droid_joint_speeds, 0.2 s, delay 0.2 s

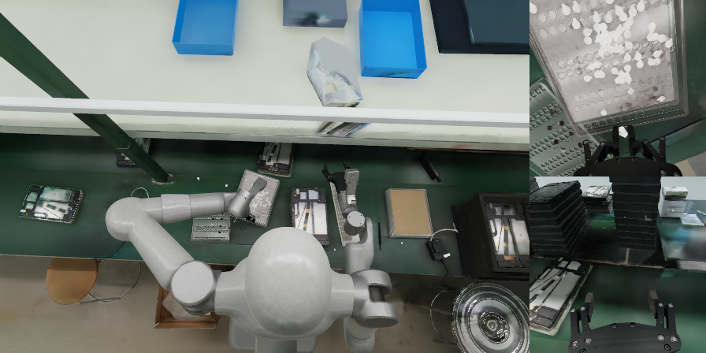R joints -22 8 2 -121 7 25 7, 459 -217 198, 95 15 -29, 16 -99 1, 71. L joints -74 46 108 -118 -139 38 64, 263 142 79, -1 0 -100, -47 -88 0, 11. Camera 61 46 1282, 30 2 -95, 4 -100 -1

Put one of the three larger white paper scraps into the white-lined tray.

[0.00, 0.00, 0.00, 0.00, 0.00, 0.00, 0.00, 0.00, -0.18, -0.19, 0.14, 0.25, -0.10, 0.00, -0.16, 0.95]
